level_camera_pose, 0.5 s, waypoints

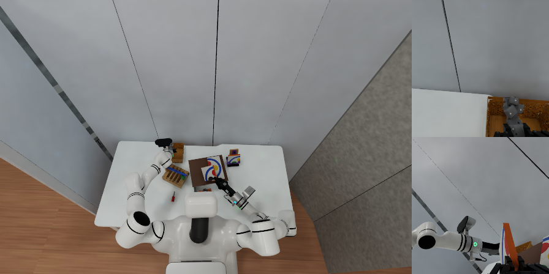R 51 1193 509, -71 -10 70, 47 67 57, 11. L -242 1286 757, -6 75 66, 100 0 9, 20. Camera 1384, 0 83 55, 100 1 0
R513798377429490570547567557011 L439822439494575566600500509020

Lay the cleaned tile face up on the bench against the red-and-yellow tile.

R508810370428501570499600499000 L441836439495575566600500508000
